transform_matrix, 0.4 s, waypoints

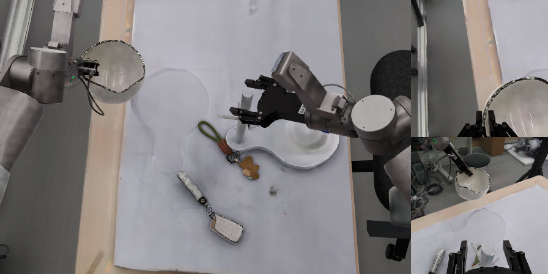R 537 -44 243, 37 78 -50, 90 -44 -1, 56. L 646 280 154, 52 -6 -85, -12 -99 -1, 9. Camera 114 18 1183, 34 1 -94, 2 -100 0
right matrix: 0.224 0.900 0.374 0.537 0.443 -0.436 0.784 -0.044 0.868 -0.010 -0.497 0.243; gripper: 0.056
left matrix: 0.844 -0.122 0.523 0.646 -0.107 -0.993 -0.059 0.280 0.526 -0.006 -0.850 0.154; gripper: 0.009

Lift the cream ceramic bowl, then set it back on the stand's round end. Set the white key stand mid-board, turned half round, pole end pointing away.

right matrix: 0.032 0.999 0.038 0.543 0.498 -0.049 0.866 -0.048 0.867 -0.008 -0.499 0.242
left matrix: 0.844 -0.122 0.523 0.646 -0.107 -0.993 -0.058 0.280 0.526 -0.007 -0.850 0.154; gripper: 0.000
